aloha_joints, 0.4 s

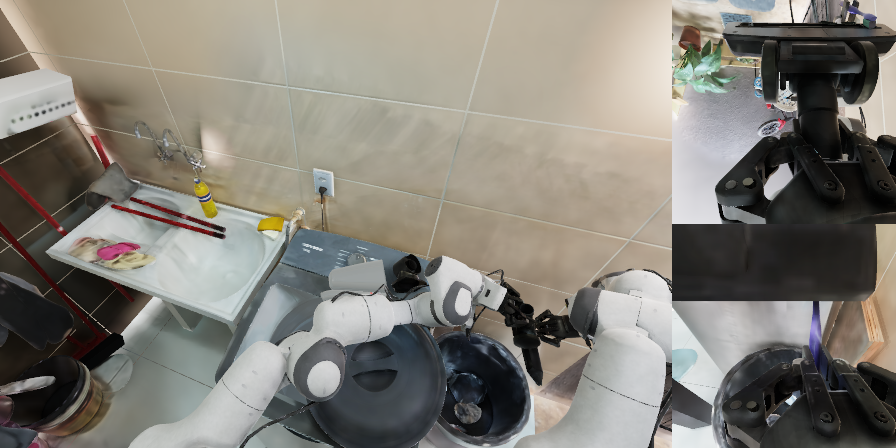R joints -24 50 -23 -101 60 92 19, 477 -593 -80, 16 83 -54, 98 -19 0, 13. L joints -37 71 -48 -51 -13 152 69, 410 -477 154, -17 -86 -47, 98 -19 -1, 40. Camera -69 58 1034, 70 3 -71, 1 -100 -3
[-0.650, 1.237, -0.838, -0.885, -0.232, 2.652, 1.200, 0.46, -0.416, 0.866, -0.401, -1.756, 1.042, 1.614, 0.334, 0.15]

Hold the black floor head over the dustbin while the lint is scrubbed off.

[-0.650, 1.237, -0.838, -0.885, -0.232, 2.652, 1.200, 0.00, -0.483, 0.977, -0.368, -1.619, 1.050, 1.550, 0.342, 0.00]
